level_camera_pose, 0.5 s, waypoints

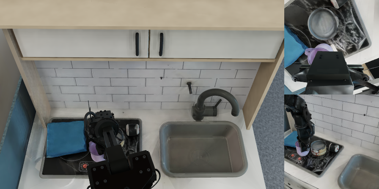R -92 818 439, -7 100 2, 87 7 -49, 6. Camera 945, 0 79 61, 100 0 0
R477705360493600502587507451006

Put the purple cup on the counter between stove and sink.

R477700361493600505587508451000
